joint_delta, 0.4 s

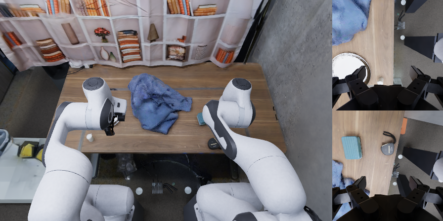R joints 2 -37 -4 -153 0 116 34, 341 -259 286, -2 5 -100, -99 -16 1, 85. L joints -1 -41 0 -153 0 112 45, 333 241 312, 2 0 -100, -100 2 -2, 85. Camera -103 13 1193, 50 -2 -86, -2 -100 2

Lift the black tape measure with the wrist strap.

R580631387527518545168500
